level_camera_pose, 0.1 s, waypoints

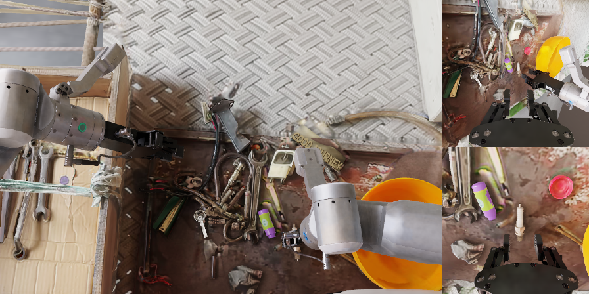R 147 930 120, -3 100 1, 100 2 5, 34. L -81 774 241, 71 70 -1, 70 -71 -2, 23. Camera 988, 0 95 31, 100 0 0
R537732280497600501600502505034 L480693310571570499570429498023

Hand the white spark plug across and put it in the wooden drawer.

R536735280499600500600501505035 L480693310571571499570429498024
